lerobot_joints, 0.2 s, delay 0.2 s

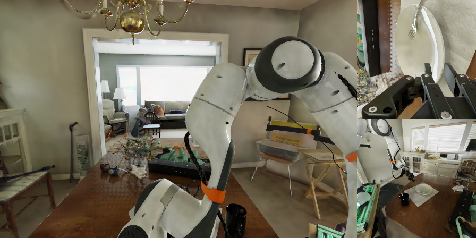R joints 13 37 20 -119 -79 110 63, 532 118 96, 38 -73 -57, -26 50 -82, 25. Camera 159 543 592, 60 -78 -18, -79 -61 1
{"j1.pos": 13.3, "j2.pos": 36.7, "j3.pos": 19.6, "j4.pos": -119.4, "j5.pos": -79.2, "j6.pos": 110.0, "j7.pos": 63.5, "grip.pos": 28}

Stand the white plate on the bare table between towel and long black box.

{"j1.pos": 15.3, "j2.pos": 46.0, "j3.pos": 16.6, "j4.pos": -112.0, "j5.pos": -82.4, "j6.pos": 108.5, "j7.pos": 65.8, "grip.pos": 30}
